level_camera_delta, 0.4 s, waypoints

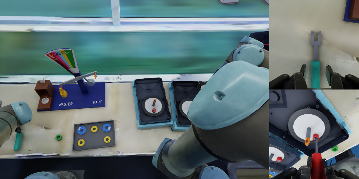R 330 651 335, -39 83 -40, 72 0 -70, 22. L -531 746 222, 0 100 0, 98 0 22, 43. Camera 799, 3 85 53, 100 -4 0

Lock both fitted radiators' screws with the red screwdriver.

R500477500500495500478 L500500500500500500499
